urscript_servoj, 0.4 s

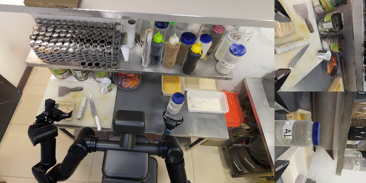R joints 51 -16 2 -139 -7 -3 -34, 325 -309 131, 94 -34 -1, -34 -94 3, 106. L joints 36 28 74 -152 26 76 -67, 254 439 225, 74 -30 -60, -36 -93 2, 107. Camera -165 -45 1275, 49 2 -87, 7 -100 2
servoj([0.8816, -0.2814, 0.0317, -2.4258, -0.1199, -0.0442, -0.5950]) # right
rq_move(1) # right
servoj([0.6258, 0.4927, 1.2968, -2.6591, 0.4620, 1.3289, -1.1644]) # left
rq_move(0) # left

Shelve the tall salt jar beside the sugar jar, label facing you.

servoj([0.6492, -0.1164, 0.2931, -2.3799, 0.0967, 0.1298, -0.9608]) # right
rq_move(0) # right
